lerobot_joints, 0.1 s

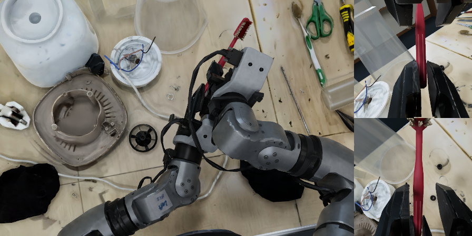R joints -54 -36 40 -24 105 -4 -92, 348 -82 163, 76 -6 -65, -39 -83 -39, 27. L joints -38 25 -59 -20 -21 34 46, 322 -50 130, 91 -40 -8, -40 -83 -40, 10. Camera 113 30 964, 20 -3 -98, -14 -99 0
{"right_j1.pos": -54.2, "right_j2.pos": -35.8, "right_j3.pos": 40.1, "right_j4.pos": -24.1, "right_j5.pos": 105.1, "right_j6.pos": -3.9, "right_j7.pos": -91.8, "right_grip.pos": 34, "left_j1.pos": -38.1, "left_j2.pos": 24.5, "left_j3.pos": -59.2, "left_j4.pos": -20.2, "left_j5.pos": -21.1, "left_j6.pos": 33.8, "left_j7.pos": 45.7, "left_grip.pos": 12}

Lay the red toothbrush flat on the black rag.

{"right_j1.pos": -52.2, "right_j2.pos": -38.7, "right_j3.pos": 39.1, "right_j4.pos": -27.0, "right_j5.pos": 106.4, "right_j6.pos": -3.7, "right_j7.pos": -91.0, "right_grip.pos": 35, "left_j1.pos": -38.0, "left_j2.pos": 25.8, "left_j3.pos": -58.9, "left_j4.pos": -17.5, "left_j5.pos": -21.0, "left_j6.pos": 30.5, "left_j7.pos": 43.9, "left_grip.pos": 0}
